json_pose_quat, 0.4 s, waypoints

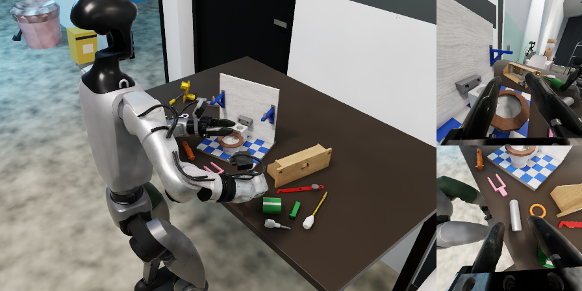R 216 -230 53, 32 64 -70, 94 -32 13, 40. L 319 -42 106, 69 -71 11, -72 -68 14, 40. Camera -293 -829 783, 47 65 -60, 81 -58 0
{"right": {"position": [0.216, -0.230, 0.053], "rotation": [0.175, -0.737, -0.554, -0.345], "gripper": 0.040}, "left": {"position": [0.319, -0.042, 0.106], "rotation": [0.337, 0.631, -0.215, 0.665], "gripper": 0.040}}

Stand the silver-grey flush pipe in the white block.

{"right": {"position": [0.214, -0.234, 0.049], "rotation": [0.174, -0.745, -0.547, -0.339]}, "left": {"rotation": [0.337, 0.632, -0.214, 0.665]}}
